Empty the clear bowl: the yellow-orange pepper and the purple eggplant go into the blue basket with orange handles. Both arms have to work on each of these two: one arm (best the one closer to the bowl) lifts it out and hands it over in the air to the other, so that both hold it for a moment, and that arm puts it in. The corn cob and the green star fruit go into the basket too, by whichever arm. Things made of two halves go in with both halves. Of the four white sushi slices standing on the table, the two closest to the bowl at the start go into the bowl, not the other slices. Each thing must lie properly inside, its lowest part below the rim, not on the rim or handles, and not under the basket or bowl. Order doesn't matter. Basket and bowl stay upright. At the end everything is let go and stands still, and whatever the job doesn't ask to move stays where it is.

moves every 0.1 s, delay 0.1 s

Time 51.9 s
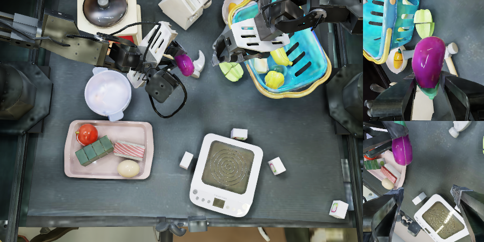C576 R521658326447585500581551529057 L500673334568568528447572455025

R483496498501498505500 L506492499
R485495499501498505500 L506492500
R486494499501498504500 L505493500
R487494499501499504500 L505493500
R487494499500499504500 L505493500
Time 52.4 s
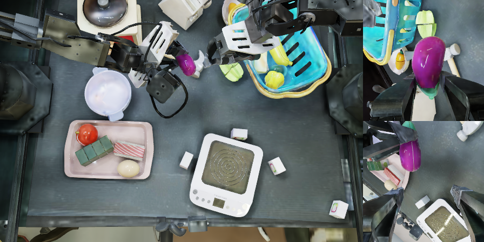C576 R516660326445584500580552530057 L501673334568568528447572456025

R487495499500499504500 L504493500
R489493500501499504500 L505493500
R492491500501499504500 L505493500
R493490500501499504500 L505493500
R494490499500499503500 L505493500
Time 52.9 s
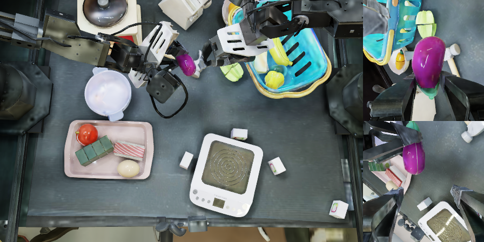C576 R514661325444583499579553531057 L501673334568568528447572456025

R495491500 L505493500
R495491500 L505493500
R495491501 L505493500
R495492501 L505493500
R495491501 L504494500
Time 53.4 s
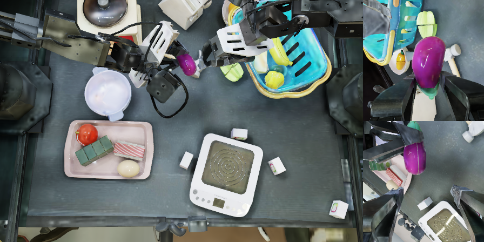C576 R514661325444583499579553531057 L501672334569567528447572456025

R495491501 L503496500
R495491501501500503500 L501497501
R495491501501500503500 L501499500
R495491501501500503500
R494490501500500503500
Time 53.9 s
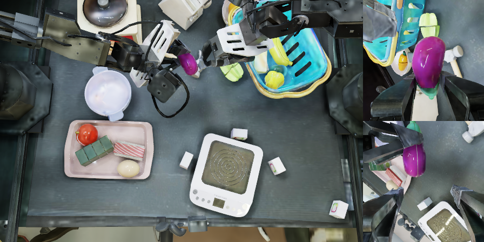C576 R514661325444583499579553531057 L502672334569567528448573456025

R495491500
R495491500
R495491500
R495490500501500503500
R495491501501500503500
R495491500
R495491500500500503500
R495491501500500503500
R495491500500500503500
R495491500
R495491500
R495491501
R487492501501499504500
R479494501501498504500
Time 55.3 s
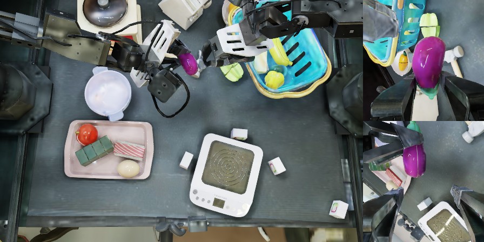C576 R514661325444583499579553531057 L502672334570566528448573456025

R477498501501498504500
R479502500501499504500
R482503500501499504500
R484502499500499504500
R486500500500499503500
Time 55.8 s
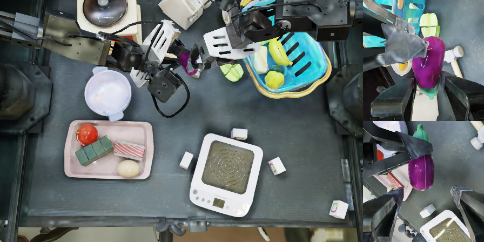C576 R507666325443582499578554533057 L502672334570566528448573456025

R487498500501500503500
R488497500501500503500
R489496499501499504500
R489495499500499504500
R489496500500500503500
